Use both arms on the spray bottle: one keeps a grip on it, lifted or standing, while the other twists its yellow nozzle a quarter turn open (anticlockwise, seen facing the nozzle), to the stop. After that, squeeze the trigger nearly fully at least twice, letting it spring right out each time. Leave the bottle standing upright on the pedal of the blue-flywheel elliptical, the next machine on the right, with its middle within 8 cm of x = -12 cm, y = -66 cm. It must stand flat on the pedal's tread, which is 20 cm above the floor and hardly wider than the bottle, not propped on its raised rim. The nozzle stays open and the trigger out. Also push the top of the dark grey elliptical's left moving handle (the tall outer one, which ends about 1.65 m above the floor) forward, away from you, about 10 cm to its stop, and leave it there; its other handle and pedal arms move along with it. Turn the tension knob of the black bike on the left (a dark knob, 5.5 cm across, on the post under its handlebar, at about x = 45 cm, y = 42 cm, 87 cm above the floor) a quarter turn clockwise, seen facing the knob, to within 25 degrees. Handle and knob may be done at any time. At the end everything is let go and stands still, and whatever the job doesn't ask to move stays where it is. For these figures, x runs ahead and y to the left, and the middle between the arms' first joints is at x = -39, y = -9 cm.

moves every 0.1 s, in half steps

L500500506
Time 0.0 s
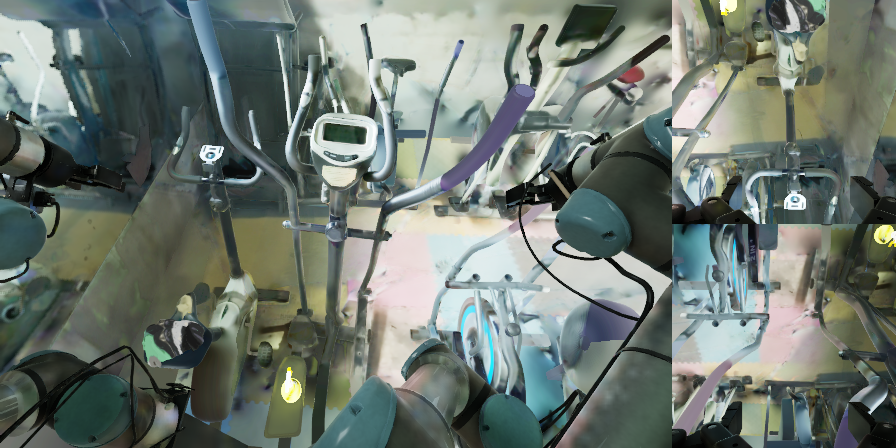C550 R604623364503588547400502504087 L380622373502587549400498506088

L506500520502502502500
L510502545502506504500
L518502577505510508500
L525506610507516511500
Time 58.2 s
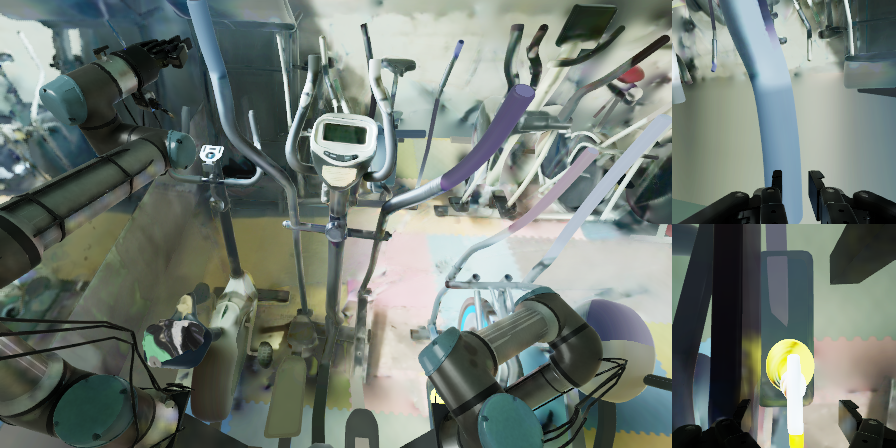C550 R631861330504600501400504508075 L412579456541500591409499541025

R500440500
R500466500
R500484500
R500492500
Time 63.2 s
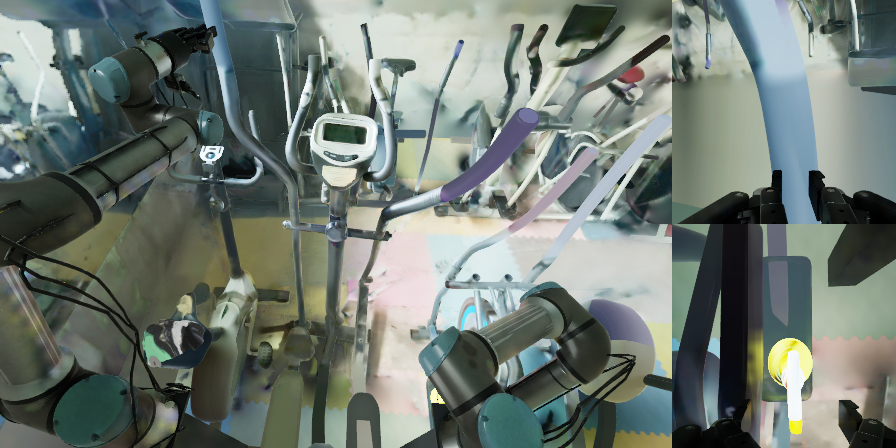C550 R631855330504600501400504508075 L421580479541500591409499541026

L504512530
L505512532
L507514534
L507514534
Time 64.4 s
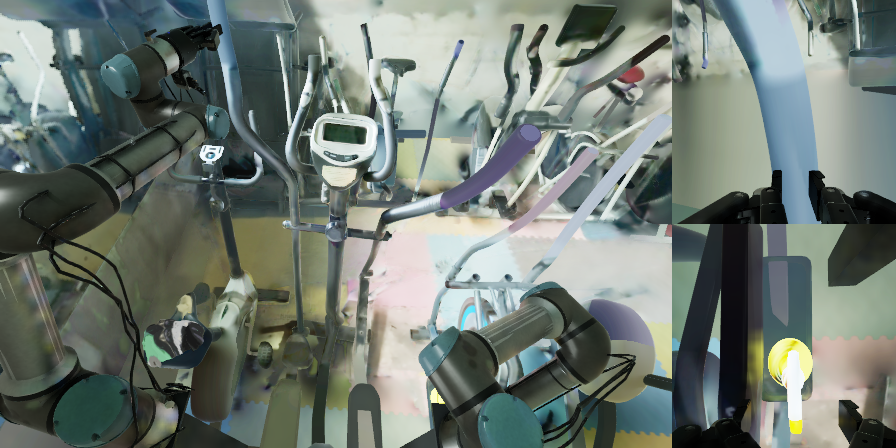C550 R631855330504600501400504508075 L423582487541499591409499541026

L503510512
L503510510
L503510508
L503510508
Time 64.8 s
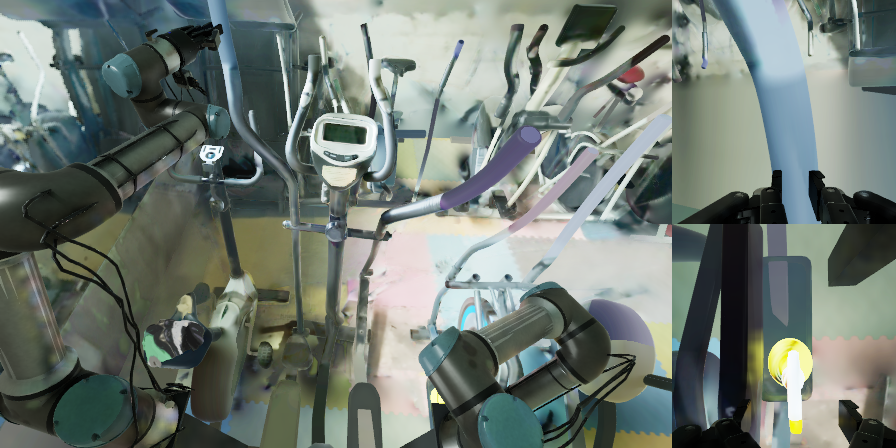C550 R631855330504600501400504508075 L423582488541499591409499541026

L503510508
L503510508
L503510508
L503510508
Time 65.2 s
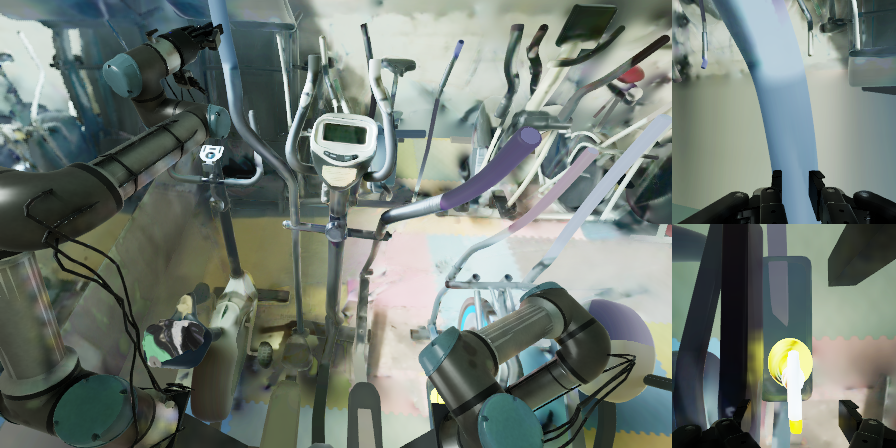C550 R631855330504600501400504508075 L423582488541499591409499541026

L503510508
L503510508
L503510508
L502510506
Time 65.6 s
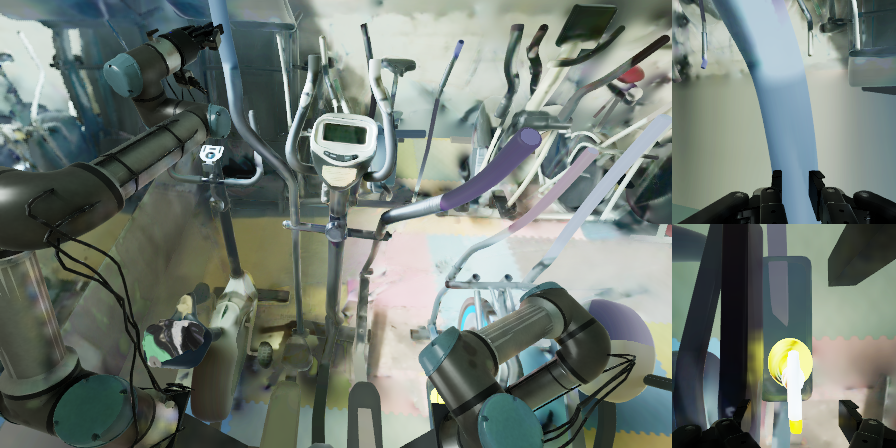C550 R631855330504600501400504508075 L423583489541499591409499541026

L502510506
L502510506
L503510508
L503510508
L503510508
L503510508
L500500500500500500500
hold
L500500498
L500500496
L498500494
L498500494
L498500494
L500498496
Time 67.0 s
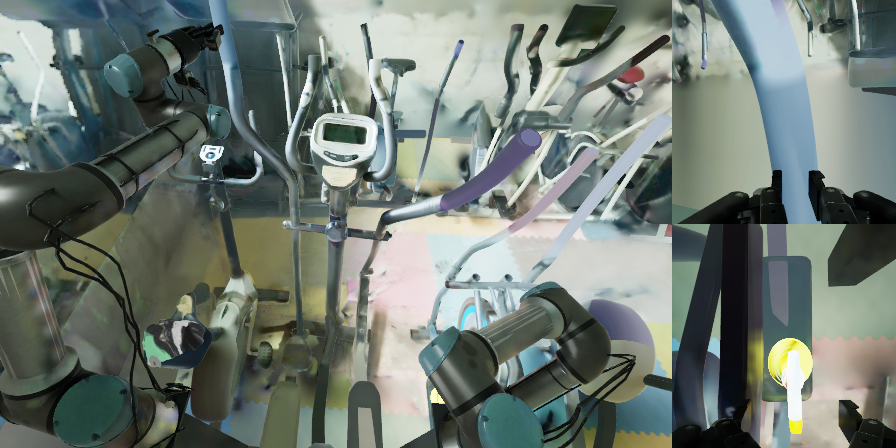C550 R631855330504600501400504508075 L423583489541500591409499541026

L490476475500500500540
L480454453498500500540
L471434434498500500540
L465420421498500500540
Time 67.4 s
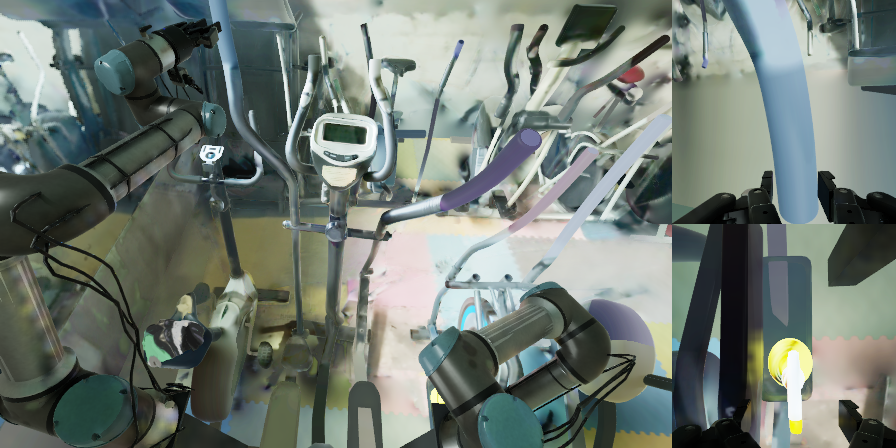C550 R631855330504600501400504508075 L421579485541500591409499541048

L471436436498500500540
L480454453500500500532
L488474473500500500522
L495486484500500500522
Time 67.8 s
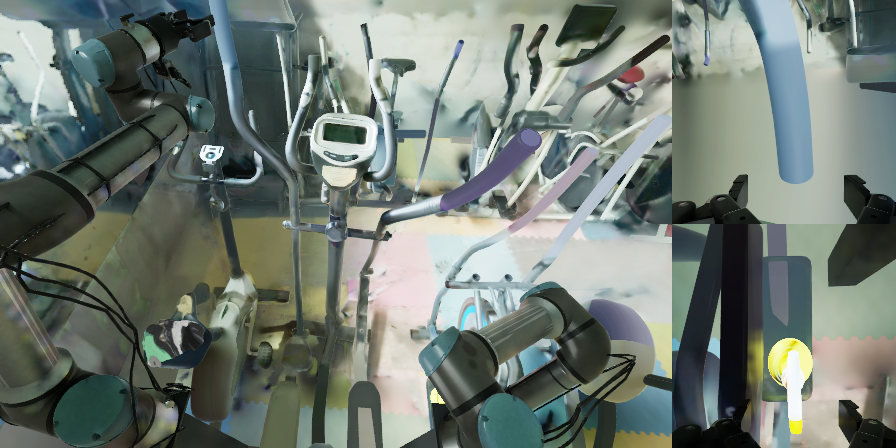C550 R631855330504600501400504508075 L418572478541500591409499541084

L497494492500500500508
L498496496
L500498498
hold
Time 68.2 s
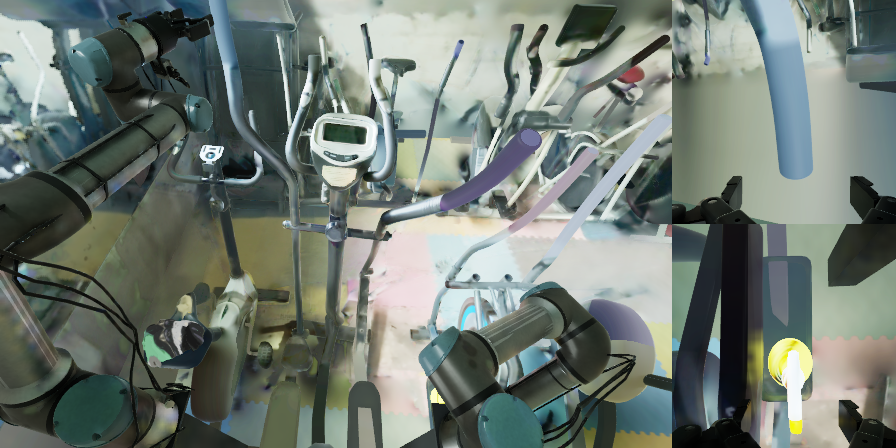C550 R631855330504600501400504508075 L418572478541500591409499541088

hold
hold
hold
hold
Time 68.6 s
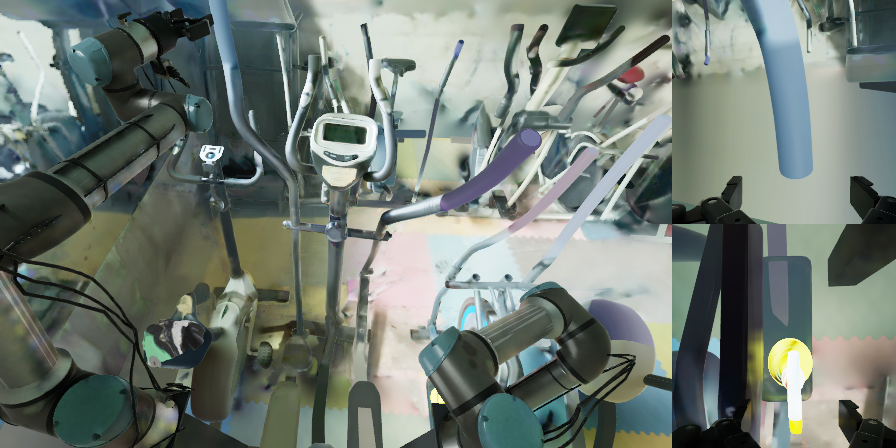C550 R631855330504600501400504508075 L418572478541500591409499541088

hold
hold
hold
hold
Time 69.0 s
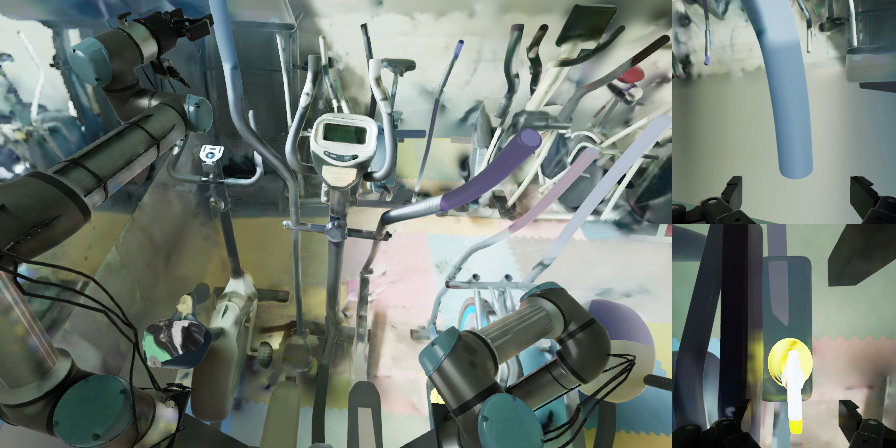C550 R631855330504600501400504508075 L418572478541500591409499541088

hold
hold
hold
hold
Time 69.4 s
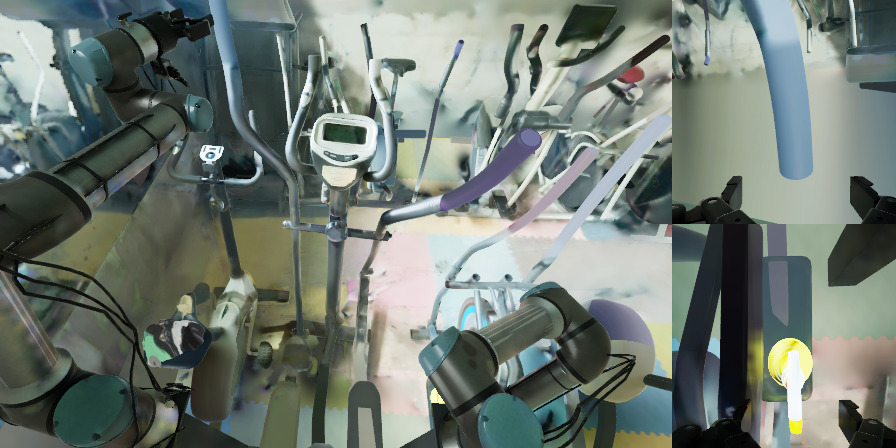C550 R631855330504600501400504508075 L418572478541500591409499541088

done
